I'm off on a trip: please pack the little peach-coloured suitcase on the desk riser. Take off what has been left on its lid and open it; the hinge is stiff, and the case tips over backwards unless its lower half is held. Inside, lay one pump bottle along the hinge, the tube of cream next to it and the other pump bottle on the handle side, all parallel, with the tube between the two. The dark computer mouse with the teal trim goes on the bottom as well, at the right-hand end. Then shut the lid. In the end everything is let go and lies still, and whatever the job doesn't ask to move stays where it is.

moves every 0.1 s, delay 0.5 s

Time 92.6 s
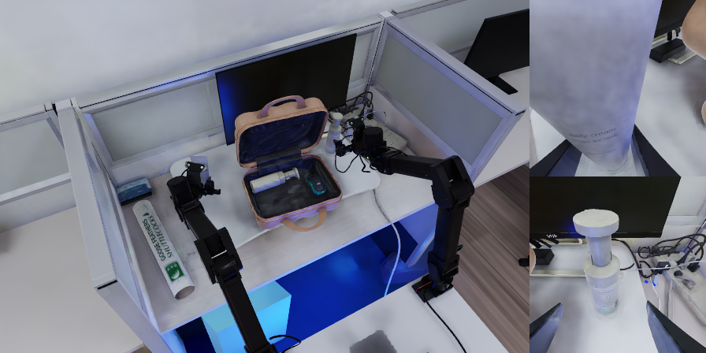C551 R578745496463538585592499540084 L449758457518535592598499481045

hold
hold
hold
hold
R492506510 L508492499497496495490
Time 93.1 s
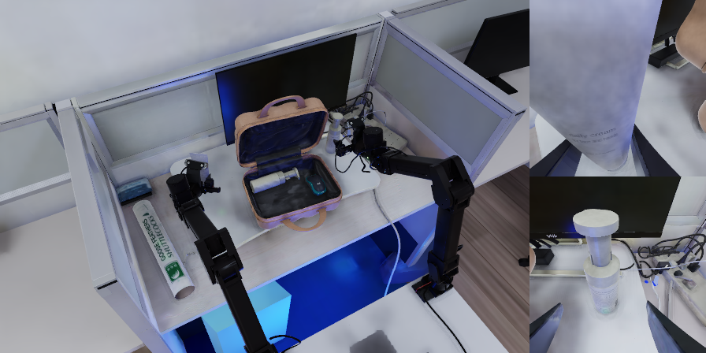C551 R578745496463538585592499540084 L449756457519533593598500480045

R483512521 L515485497494491490490
R485514519 L516486497494492490490
R488511518 L518489496493491488490
R490508522 L518495492490487485490
R493508518 L522494491489485483490
R497508511 L526491492490486483490
R499504505499501499491 L525495490489486483490
R501502502499501500491 L523499489488485483490
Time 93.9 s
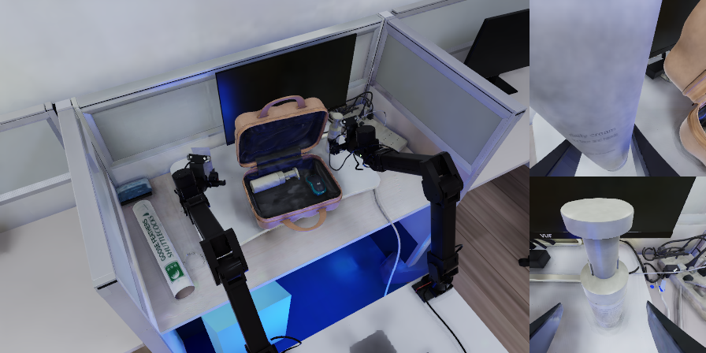C551 R572749503462537585591499541084 L455748457515535592599489489045

R502503501499501500479 L524500489489485483490
R501503501499501500484 L525501489489485483490
R501502500499501499460 L526503489489485483490
R501501500500501499460 L526504488488485483490
R501501500499501499460 L526505489489485484490
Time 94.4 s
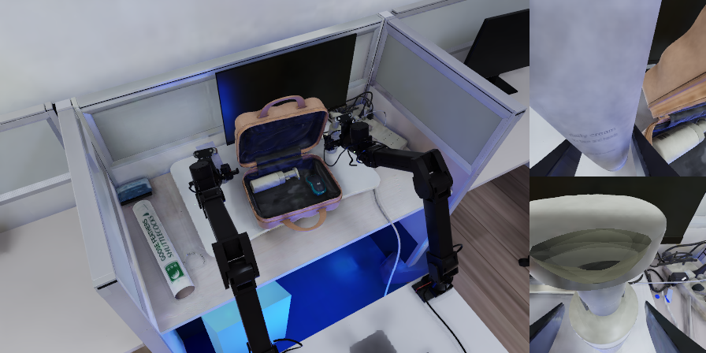C551 R570751509462537585591499541076 L466742453506546589593465512045

R502501500499501500460 L526505490489485484490
R502497500500501500460 L527507491489484484490
R501493500 L527509491489484484490
R501481500 L528511492488485485490
R501470499 L527511493488485485490
